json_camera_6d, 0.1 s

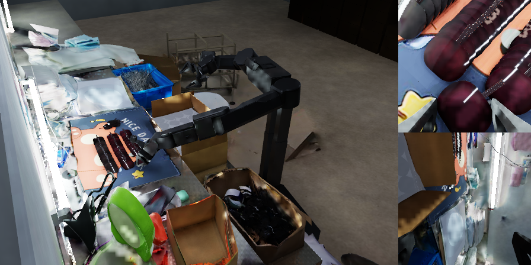R -81 -292 1983, -87 49 -7, -35 -70 -62, 99. L -279 136 1722, -53 59 61, 31 -53 79, 56. Camera 1116, 0 -83 -56
{"right": {"position": [-0.081, -0.292, 1.983], "rotation": [0.359, 0.515, -0.778, -0.346, -0.701, -0.623], "gripper": 0.099}, "left": {"position": [-0.279, 0.136, 1.722], "rotation": [-0.787, -0.608, -0.101, 0.311, -0.533, 0.787], "gripper": 0.056}}

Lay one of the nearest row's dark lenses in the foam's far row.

{"right": {"position": [-0.080, -0.293, 1.981], "rotation": [0.359, 0.515, -0.778, -0.346, -0.701, -0.623], "gripper": 0.100}, "left": {"position": [-0.285, 0.129, 1.704], "rotation": [-0.778, -0.617, -0.118, 0.291, -0.520, 0.803], "gripper": 0.053}}
